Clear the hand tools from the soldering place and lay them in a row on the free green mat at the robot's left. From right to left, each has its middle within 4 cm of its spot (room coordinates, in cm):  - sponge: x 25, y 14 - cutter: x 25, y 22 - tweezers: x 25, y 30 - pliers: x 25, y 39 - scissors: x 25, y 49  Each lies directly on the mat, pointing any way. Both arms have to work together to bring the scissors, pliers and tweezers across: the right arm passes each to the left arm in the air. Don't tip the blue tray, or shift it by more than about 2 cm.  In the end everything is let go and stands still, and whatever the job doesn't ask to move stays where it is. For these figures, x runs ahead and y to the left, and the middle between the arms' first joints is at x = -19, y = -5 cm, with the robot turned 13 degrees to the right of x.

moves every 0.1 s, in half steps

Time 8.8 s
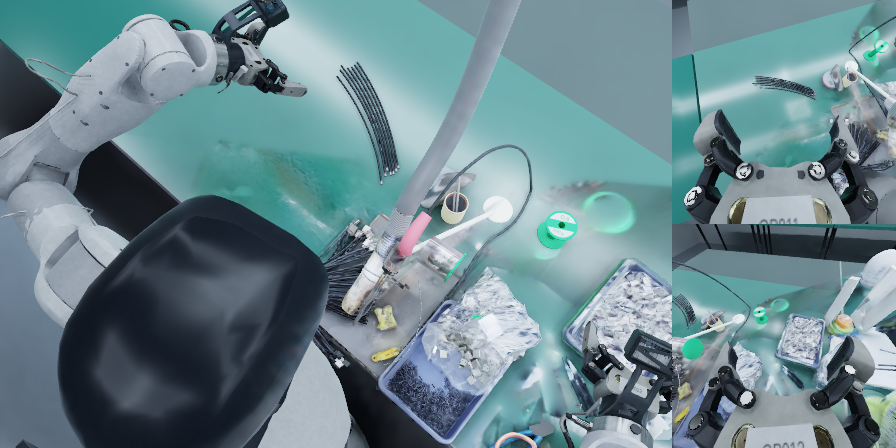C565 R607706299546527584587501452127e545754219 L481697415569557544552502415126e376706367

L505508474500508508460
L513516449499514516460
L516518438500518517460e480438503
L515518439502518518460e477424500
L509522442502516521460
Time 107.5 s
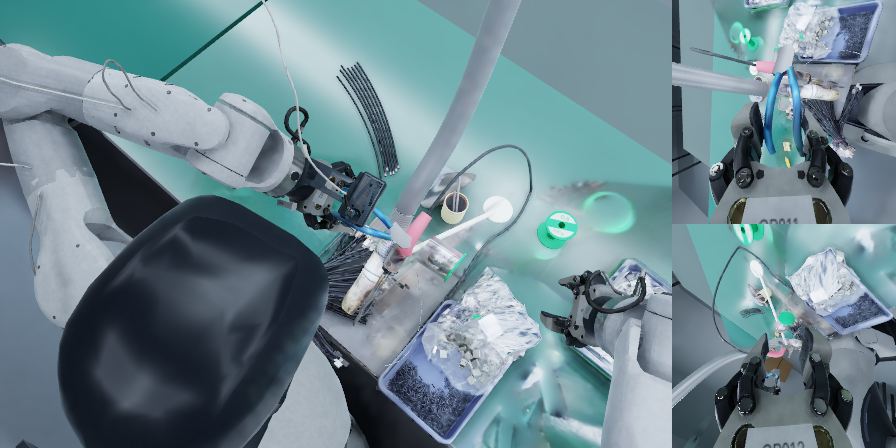C565 R580704312491588547479544413044e550638213 L507701346568573494453537420053e393666377

R539502477489480492500e505496527 L447516535483496503500
R539502477490482493500e493484535 L450522535483494503500
R545504471486484492500 L454526539483490503500
R545504471486482492500 L455530537483490503500
R544504475486482492500 L457532539483488503500
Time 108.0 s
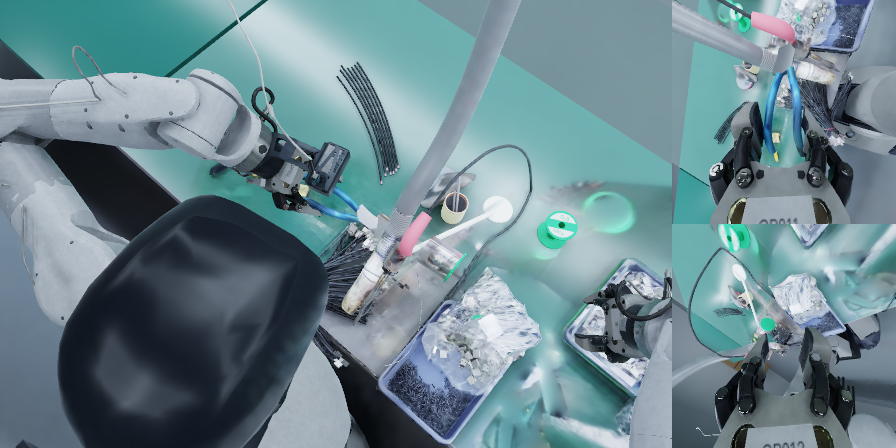C565 R590705305490593534499534406044e551637220 L495707355567573488458524413053e377674370

R541504475486482492500e495488545 L460534542483486503500
R525502486493490496500e489488534 L462534542486486503500
R514502494 L462534542487486504500
R504500499 L460534542487484504500
L460534542489484503500
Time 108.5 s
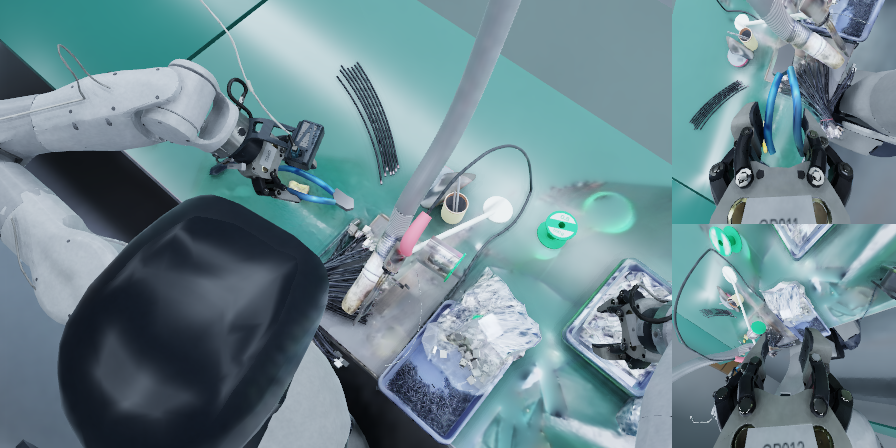C565 R594706302490595529505530405044e550635226 L485715366566574487468512406053e368679362

L460534542490484502500
Re490492510 L460534542490484502500
Re489490511 L458534540490482502500
L458534540492482503500
L458534537493482502500e475494465
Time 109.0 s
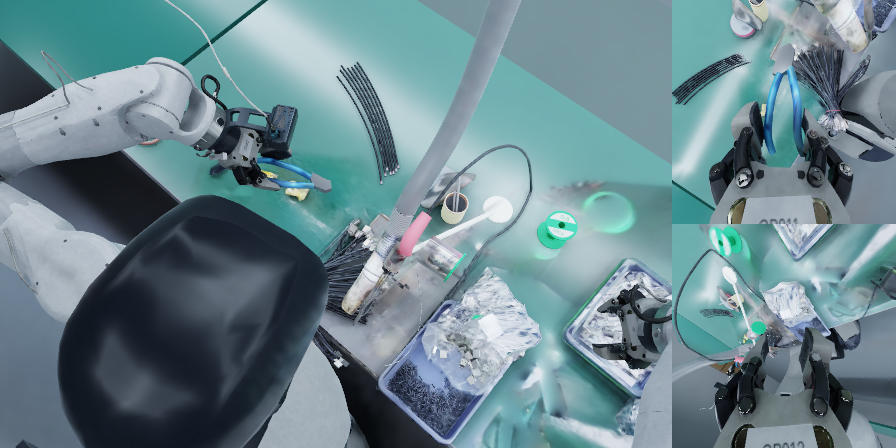C565 R594705302490595529505530405044e549634227 L475723376567574492482505402053e361682354

L458532537494482500500e477490464
L454534539497482503500
L455532540499482501500
L455534537497480500500
L454534536499480501500
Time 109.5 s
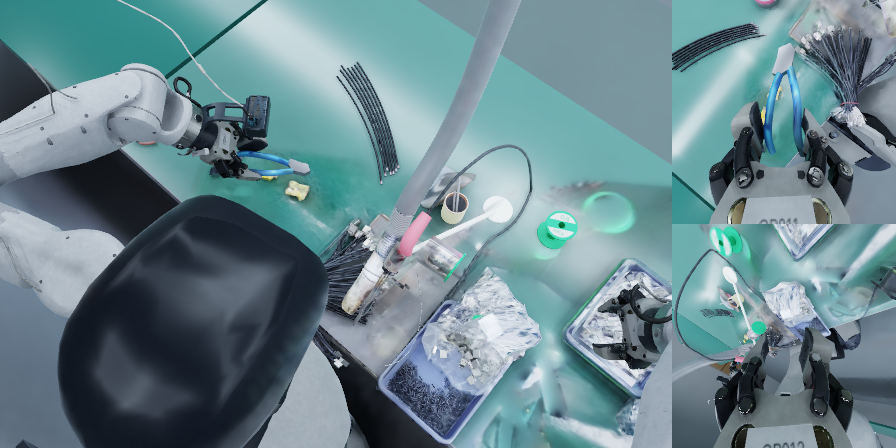C565 R594705302490595529505530405044e548634227 L465731386567574502499504400053e355682345

Re492494509 L454534536499480501500
Re490494510 L457532536500480500500
L454534536500478500500
L454534536500478500500
L454534536501480501500
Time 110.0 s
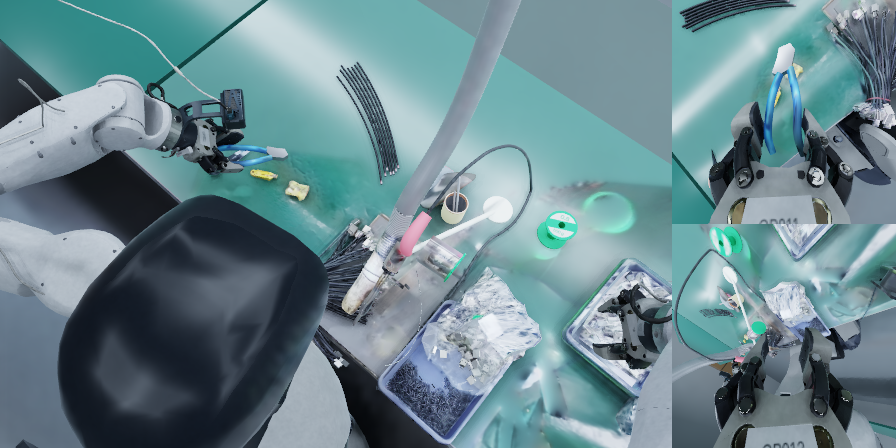C565 R594705302490595529505530405044e547633228 L454740395566574515517505402053e352682338

L455532535501480501500e494486480
L452532535500480500500e496484482
L451534536499480501500
L451534536500478503500
L452534535501480501500
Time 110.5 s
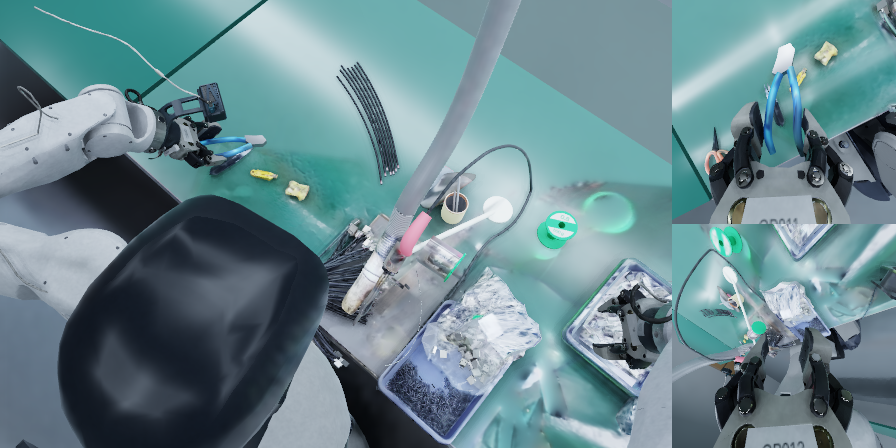C565 R594705302490595529505530405044e547633228 L443747405561574527534507406053e351680334

L455534535500480500500
L452536537500478500500
L452534535501480501500
L451534533501480501500
L452534535500480500500
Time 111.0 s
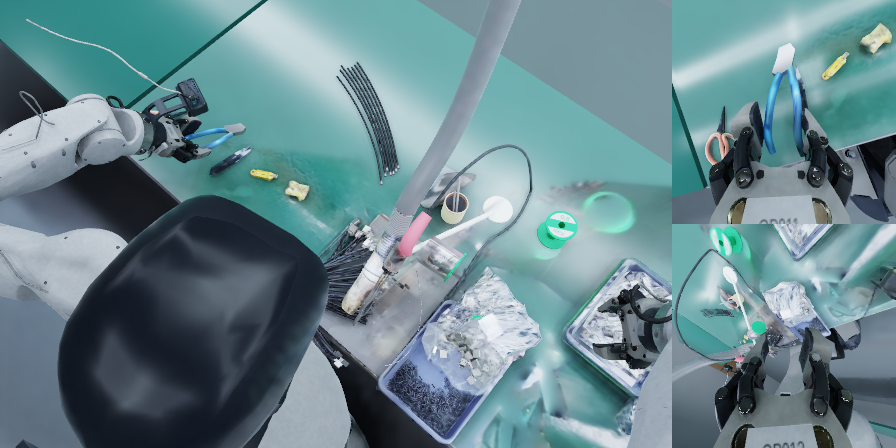C565 R594705302490595529505530405044e547633228 L431755414555573539550508414053e351680333

L454534533500480500500
L472522520500488500500e503490508
L482522513499492501500e504490513
L483526514500492503500
L483526512500492500500
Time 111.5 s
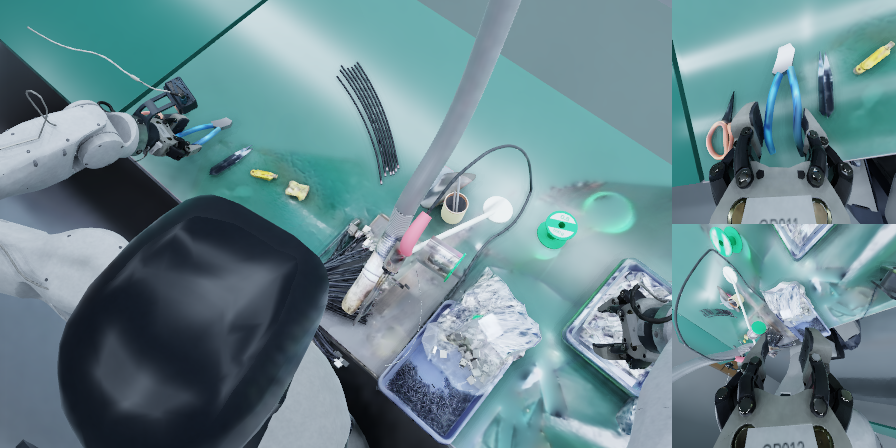C565 R594705302490595529505530405044e547633228 L425762420551573545559509420053e351679335

L487520507
L492518503
L496518501
L497518500
L499514501
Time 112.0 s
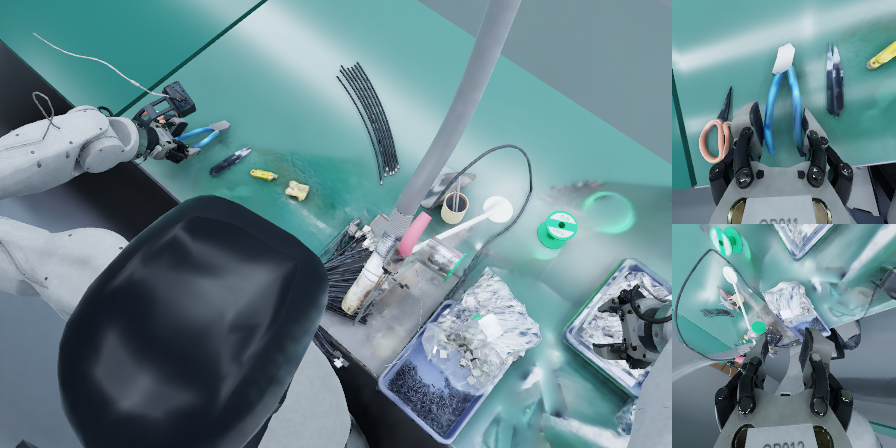C565 R594705302490595529505530405044e547633228 L423766420550573546560509420053e352679337

L499514501
L497514500500498500500
L497514500
L499508499
hold
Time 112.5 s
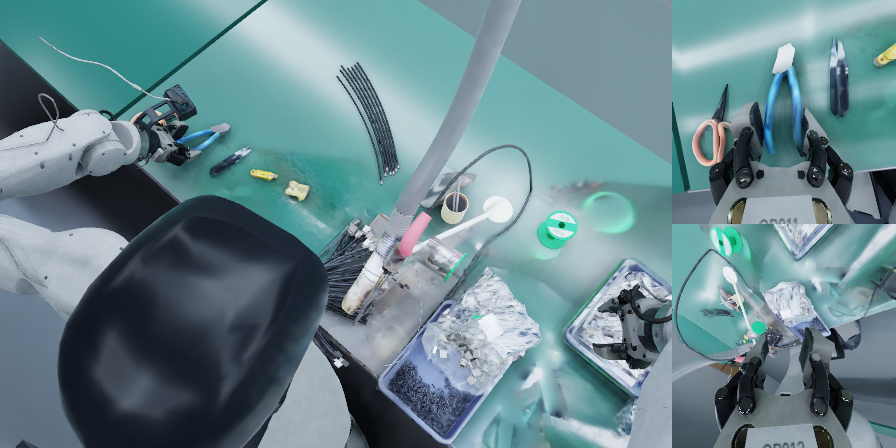C565 R594705302490595529505530405044e547633228 L423768421550573546561509421053e353679338

hold
hold
hold
L499502501500500500515
L499502501500500500515
L500502500500500500511
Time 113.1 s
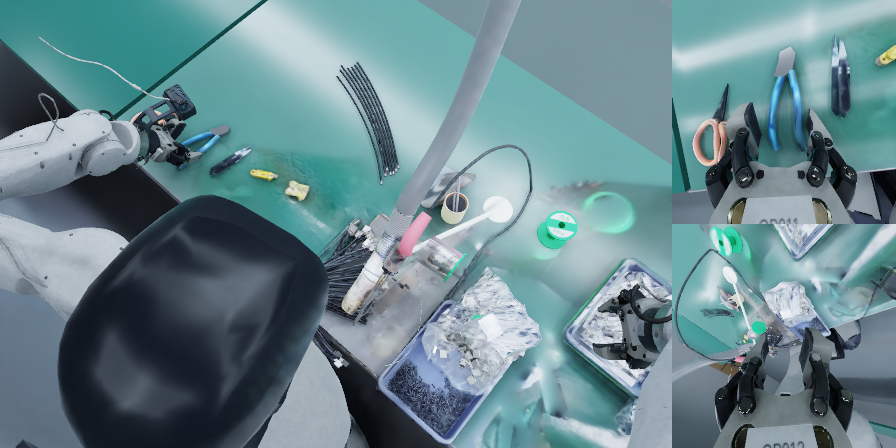C565 R594705302490595529505530405044e547633228 L423768421550573546561509421066e352679338

hold
hold
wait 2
L500460500
L499418501
L500392514
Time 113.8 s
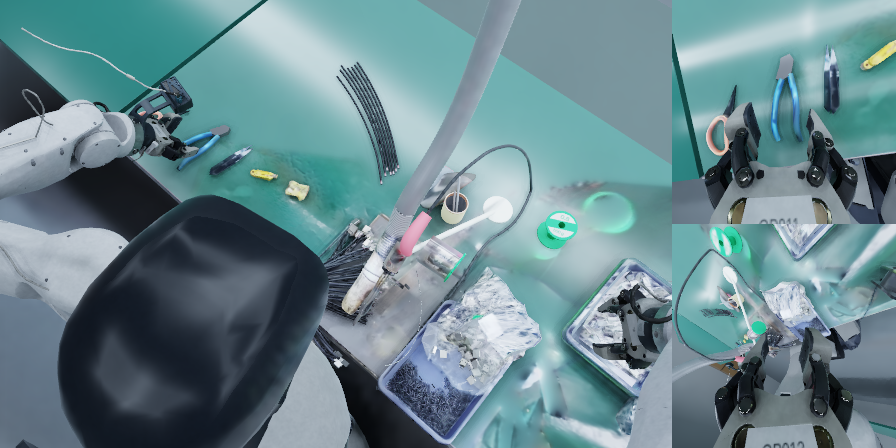C565 R594705302490595529505530405044e547633228 L422759420549574545561508421067e351679334

L500392520
L499394521
L497394523e498486487
L499434516e501486496
L497476509
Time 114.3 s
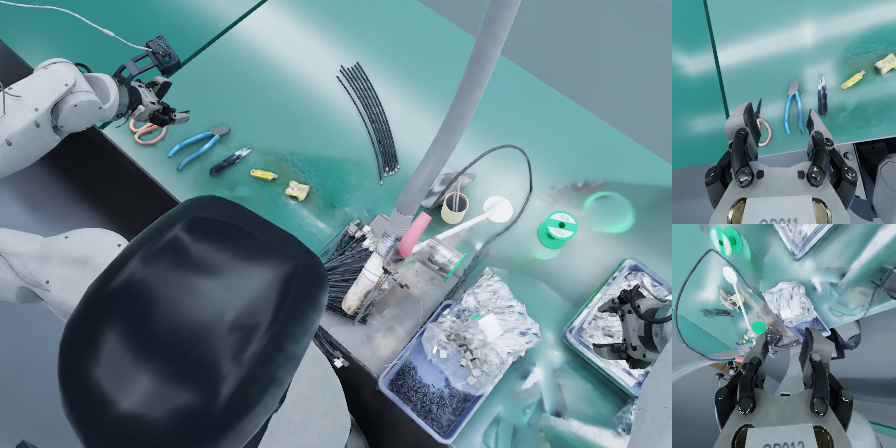C565 R594705302490595529505530405044e547633228 L423739424550573546560509421067e350677330

hold
hold
hold
hold
hold
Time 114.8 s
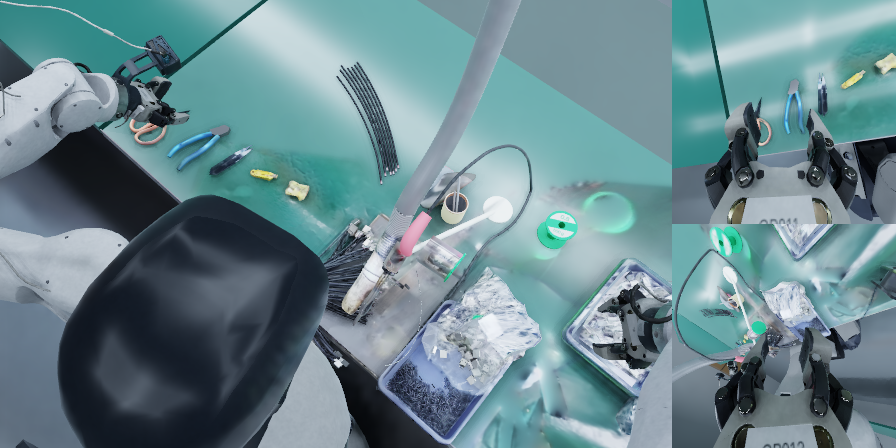C565 R594705302490595529505530405044e547633228 L422739424550573546561509421067e350677330

hold
hold
hold
hold
hold
